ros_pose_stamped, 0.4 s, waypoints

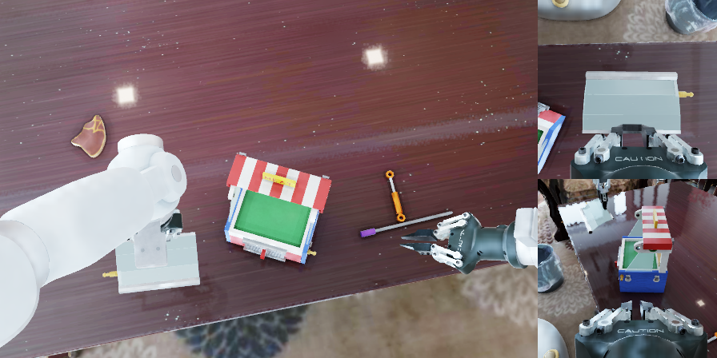R 399 -234 178, 33 69 -64, 90 -44 0, 12. L 490 178 140, 4 12 -99, 4 99 12, 26. Camera 183 38 1148, 35 -7 -93, -19 -98 0
right_pose: {position: {x: 0.3991, y: -0.2343, z: 0.1782}, orientation: {x: -0.768, y: -0.482, z: -0.357, w: 0.224}}
right_gripper: {position: 0.0122}
left_pose: {position: {x: 0.4902, y: 0.1775, z: 0.1403}, orientation: {x: 0.022, y: 0.998, z: 0.061, w: 0.020}}
left_gripper: {position: 0.0259}

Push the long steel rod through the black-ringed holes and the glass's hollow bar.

right_pose: {position: {x: 0.3991, y: -0.2342, z: 0.1781}, orientation: {x: -0.768, y: -0.481, z: -0.357, w: 0.224}}
right_gripper: {position: 0.0125}
left_pose: {position: {x: 0.4728, y: 0.1481, z: 0.1554}, orientation: {x: -0.197, y: 0.979, z: 0.014, w: 0.045}}
left_gripper: {position: 0.0000}
